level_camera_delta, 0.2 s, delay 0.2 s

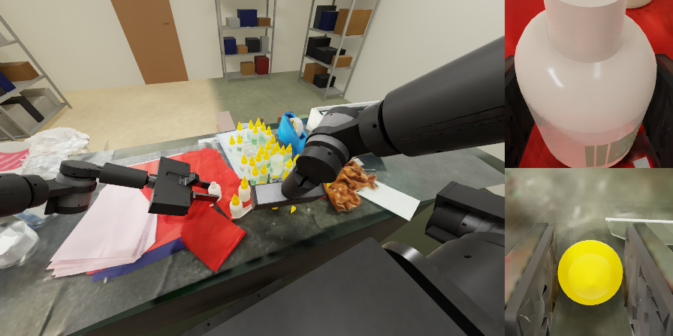R 69 439 289, -7 91 40, 99 0 17, 21. L -119 422 315, 81 55 21, 24 0 -97, 36. Base. Head -25 45. Camera 460, 0 71 71, 100 0 0

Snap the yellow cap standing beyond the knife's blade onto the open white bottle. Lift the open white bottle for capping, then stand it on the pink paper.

R502488495499500500497 L500486500500500500497
